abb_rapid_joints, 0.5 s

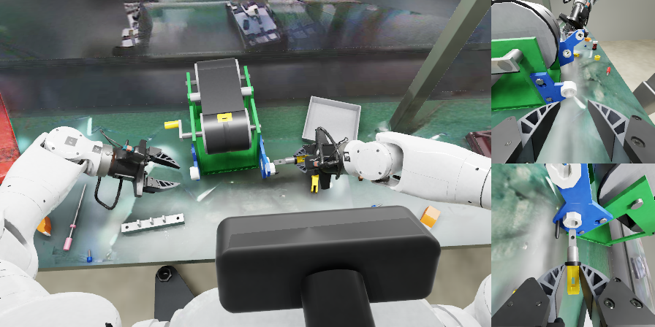R joints -31 -35 -9 -90 9 3 14, 473 -125 85, 44 55 -71, 82 8 57, 16. L joints 46 -43 -25 -51 -36 -23 -71, 433 205 101, 4 -83 -55, -100 -2 -3, 56. Camera 11 48 872, 50 -3 -87, -5 -100 0
T_ROB_R: MoveAbsJ [-30.5,-35.2,-8.7,-90.4,9.2,2.6,14.4], vmax, fine, tool0;
T_ROB_R: g_MoveTo 16.0;
T_ROB_L: MoveAbsJ [45.9,-43.0,-25.2,-50.9,-36.1,-22.7,-71.5], vmax, fine, tool0;
T_ROB_L: g_MoveTo 55.6;

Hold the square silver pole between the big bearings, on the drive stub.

T_ROB_R: g_MoveTo 0.0;
T_ROB_L: MoveAbsJ [34.3,-40.7,-10.4,-64.3,-12.6,-31.1,-66.8], vmax, fine, tool0;
T_ROB_L: g_MoveTo 56.2;
